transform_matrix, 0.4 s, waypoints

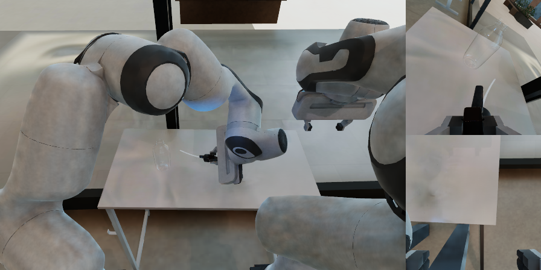R 321 -379 336, -3 2 -100, 0 -100 -2, 78. L 412 -84 116, 39 64 -66, 86 1 51, 15. Camera -210 -14 814, 73 -4 -69, -4 -100 1
right matrix: 0.999 0.001 -0.033 0.321 0.002 -1.000 0.016 -0.379 -0.033 -0.016 -0.999 0.336; gripper: 0.078
left matrix: -0.332 0.860 0.388 0.412 0.765 0.006 0.643 -0.084 0.551 0.511 -0.660 0.116; gripper: 0.015

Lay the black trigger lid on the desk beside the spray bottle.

right matrix: 0.999 -0.003 -0.037 0.321 -0.002 -1.000 0.012 -0.379 -0.037 -0.012 -0.999 0.335
left matrix: -0.393 0.831 0.394 0.422 0.717 0.009 0.697 -0.088 0.575 0.557 -0.599 0.084; gripper: 0.011
